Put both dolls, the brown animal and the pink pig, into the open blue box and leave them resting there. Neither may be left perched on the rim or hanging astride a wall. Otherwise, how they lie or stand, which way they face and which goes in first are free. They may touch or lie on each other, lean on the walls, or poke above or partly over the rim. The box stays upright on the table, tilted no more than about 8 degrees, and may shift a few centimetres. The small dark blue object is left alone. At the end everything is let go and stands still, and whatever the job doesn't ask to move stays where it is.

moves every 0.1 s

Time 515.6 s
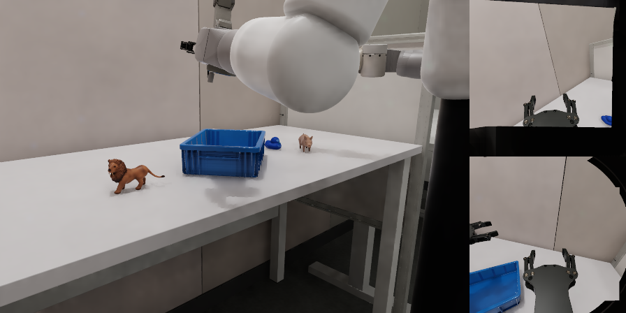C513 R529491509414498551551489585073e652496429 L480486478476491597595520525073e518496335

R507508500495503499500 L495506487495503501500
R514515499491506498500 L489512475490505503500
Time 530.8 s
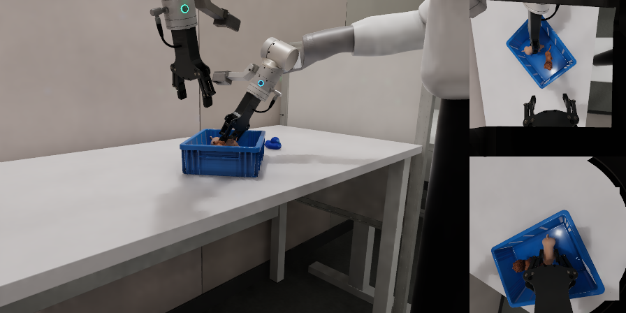C513 R493547472449586499548529583030e605474460 L481516429510594531573515433072e477445330

R499504497 L497500500
R499502496
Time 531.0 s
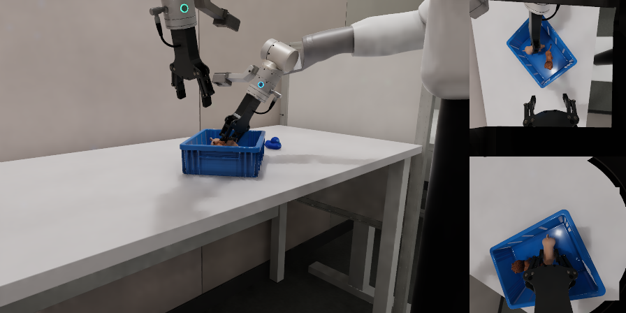C513 R493548472449586499548529583030e604474460 L480516429510594531573515433072e477445330

R499500496
R499500496
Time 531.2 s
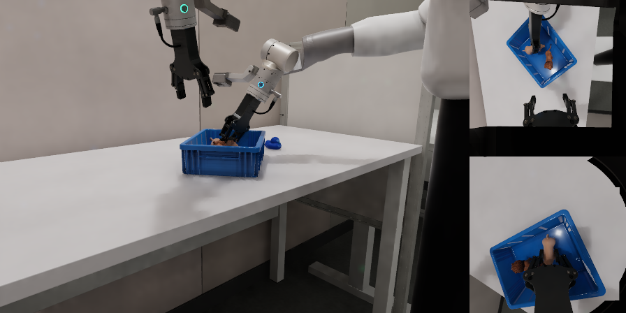C513 R493548472449586499548529583030e604474460 L480516429510594531573515433072e477445330

R499500496
R499500496
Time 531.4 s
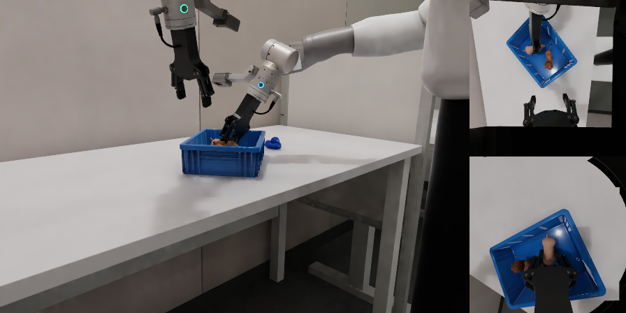C513 R493548471449586499548529583030e604474459 L480516429510594531573515433072e477444330

R498500497
R499500498
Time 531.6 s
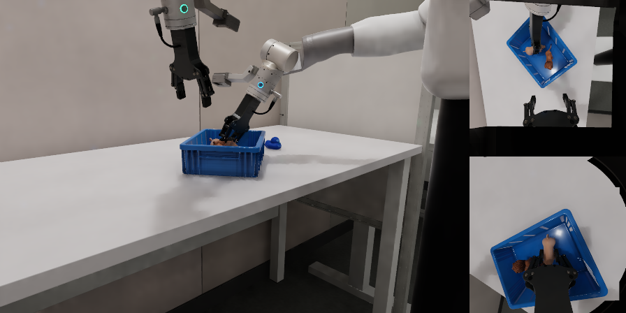C513 R493548471449586499547529583030e604474459 L480516429510594531573515433072e477444330

hold
hold
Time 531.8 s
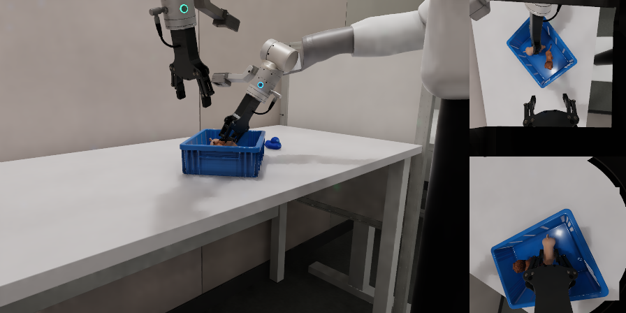C513 R493548471449586499547529583030e604474459 L480516429510594531573515433072e477444330

R500500501500500500524
R500500501500500500524
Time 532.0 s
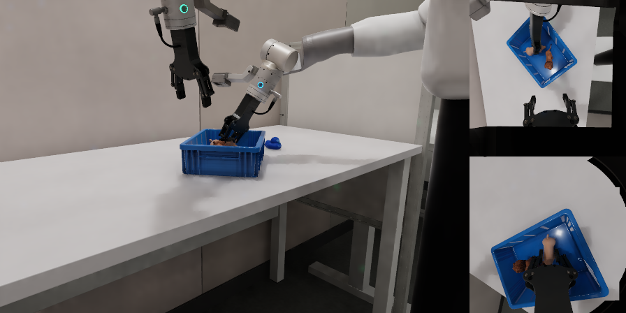C513 R492548471449586499547529583039e604474459 L480516429510594531573515433072e477444330

R500500501500500500521
R501500501500500500505
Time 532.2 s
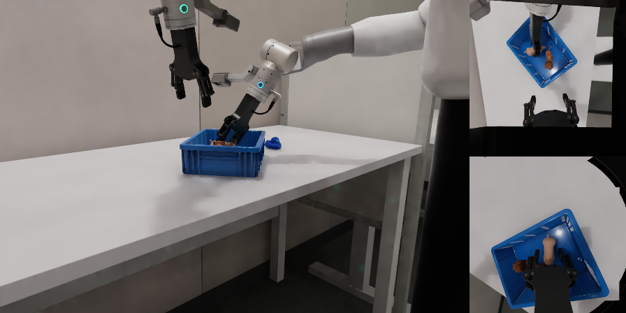C513 R492548470449586499547529583052e604474459 L480516429510594531573515433072e477444330

hold
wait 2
R502482503
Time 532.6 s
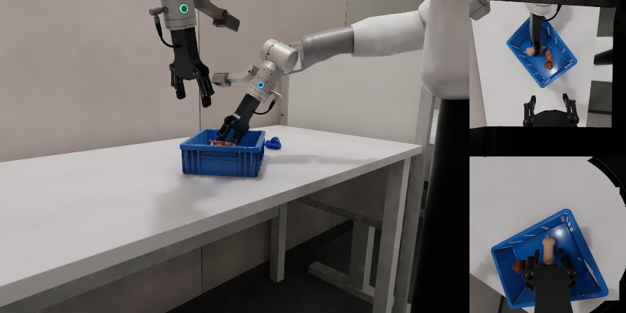C513 R493547471449586499547529583052e605474460 L480516429510594531573515433072e477444330

R503464506
R500447506
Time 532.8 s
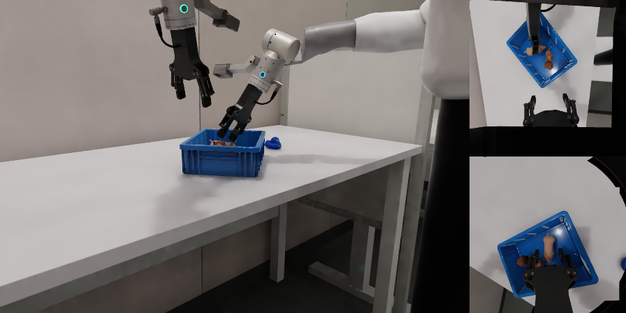C513 R494539472450587498548529583052e606473461 L480516429510594531573515433072e477444330

R498441503
R504440501500499502521
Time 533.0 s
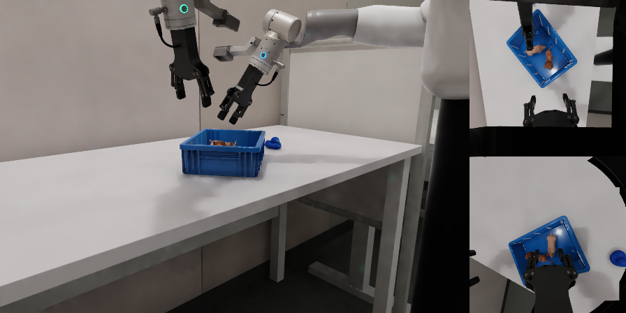C513 R495528472450587498547529583055e607472463 L480516429510594531573515433072e477444330

R511442501500500501521e513486517
R508466502501500501514e509489513
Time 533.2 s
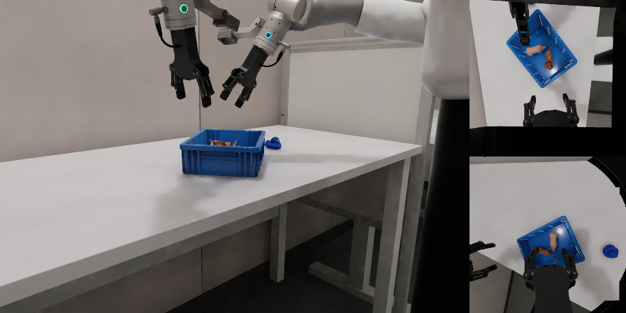C513 R497518472449586498547530583071e609470466 L480516429510594531573515433072e477444330

R501487503
hold
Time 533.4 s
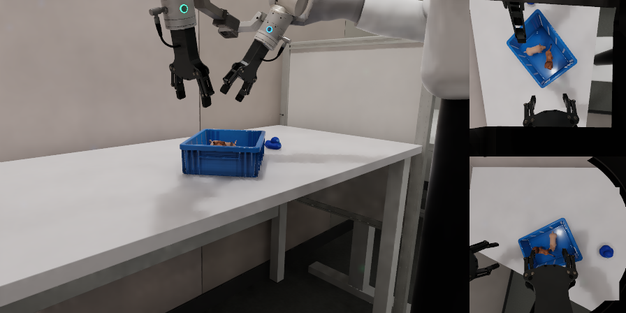C513 R497516472449586499547529583072e610469467 L480516429510594531573515433072e477444330

hold
hold
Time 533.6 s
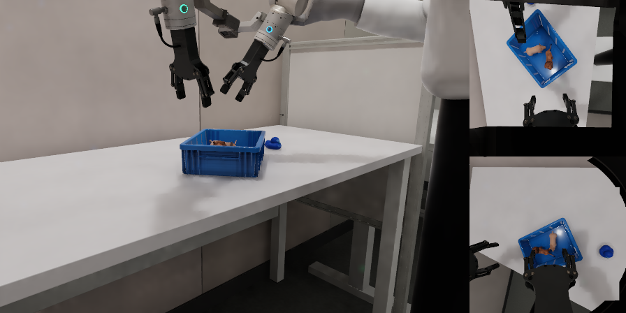C513 R497516472449586499547529583072e610469467 L480516429510594531573515433072e477444330

hold
hold
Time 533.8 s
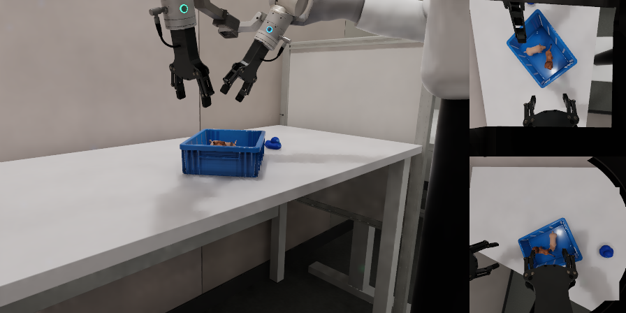C513 R497516472449586499547529583072e610469467 L480516429510594531573515433072e477444330

hold
hold
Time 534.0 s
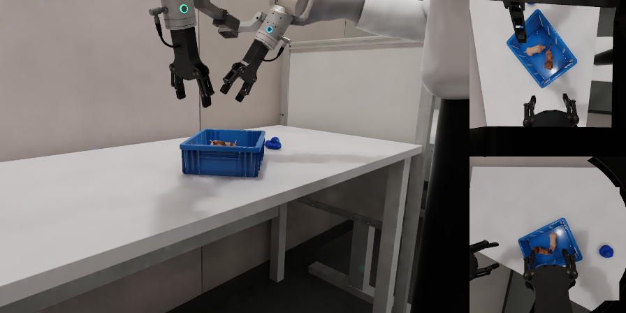C513 R497516472449586499547529583072e610469467 L480516429510594531573515433072e477444330

hold
hold
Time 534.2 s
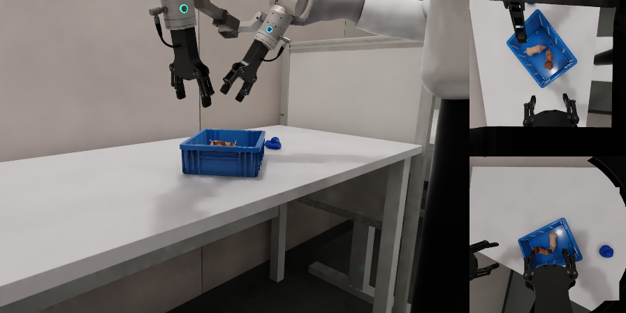C513 R497516472449586499547529583072e610469467 L480516429510594531573515433072e477444330

hold
hold
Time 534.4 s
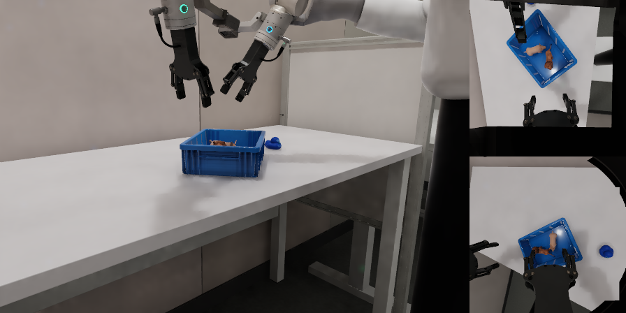C513 R497516472449586499547529583072e610469467 L480516429510594531573515433072e477444330

hold
hold
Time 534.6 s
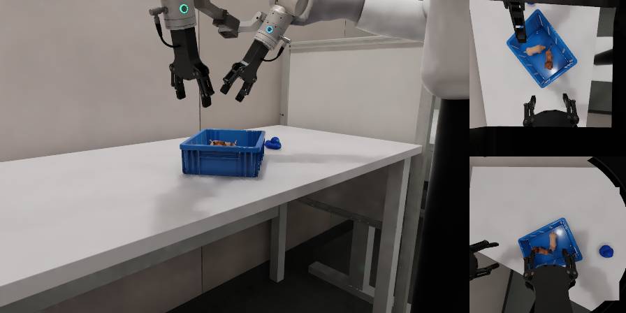C513 R497516472449586499547529583072e610469467 L480516429510594531573515433072e477444330

done
